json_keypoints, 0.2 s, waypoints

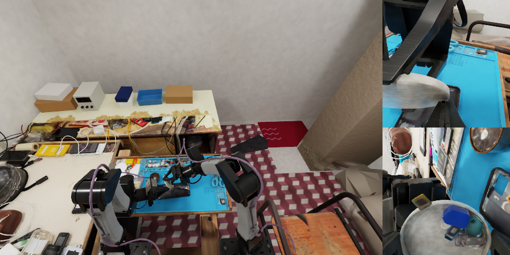R 274 73 101, -19 89 -40, 13 -39 -91, 67. L 237 85 91, 24 -96 -15, -96 -25 9, 0. Camera -123 -26 888, 69 -2 -72, -4 -100 -1
{"right": {"points": [297.3, -34.0, 149.7, 268.6, 90.0, 140.8, 279.8, 56.6, 61.6]}, "left": {"points": [208.0, 200.6, 108.1, 227.1, 82.9, 91.4, 246.4, 87.9, 89.7]}}

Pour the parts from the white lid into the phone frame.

{"right": {"points": [287.4, -30.4, 147.2, 254.3, 91.4, 137.3, 261.7, 60.3, 62.7]}, "left": {"points": [203.8, 203.0, 110.6, 228.1, 86.3, 93.8, 247.2, 92.0, 93.5]}}
